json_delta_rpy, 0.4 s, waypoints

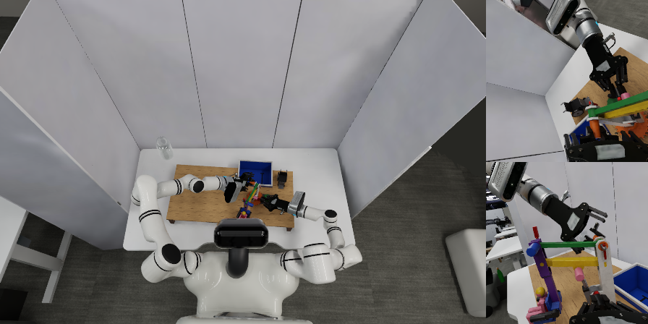R 355 -115 198, 40 86 -32, 87 -47 -16, 12. L 416 -53 274, 31 -73 -60, -59 35 -73, 13. Camera -162 13 1510, 48 -2 -87, -1 -100 2

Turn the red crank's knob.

{"right": {"position": {"x": 15.9, "y": -8.6, "z": -7.1}, "rotation": {"roll": -0.1, "pitch": 0.5, "yaw": -1.0}, "grip": 0.00}, "left": {"position": {"x": -1.0, "y": 0.2, "z": -0.4}, "rotation": {"roll": -0.7, "pitch": 0.3, "yaw": 0.1}, "grip": 0.00}}
